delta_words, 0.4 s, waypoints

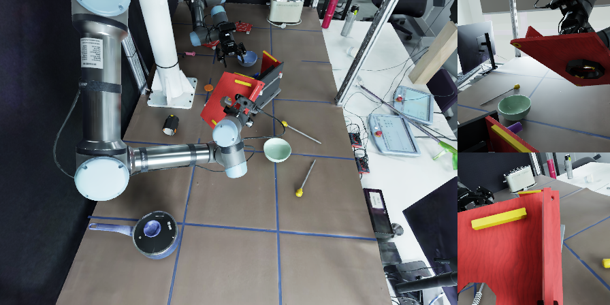R 63 749 725, 22 53 82, 86 29 -42, 9. L 38 754 1056, 29 40 -87, -96 7 -28, 88. Camera 1024, 1 82 57, 100 -1 0

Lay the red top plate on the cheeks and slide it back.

R right 6 up 41 away 72 tipaway 15 ccw 2 tipright 6 close 9 L left 8 up 63 near 53 tipnear 15 cw 17 tipright 15 close 1
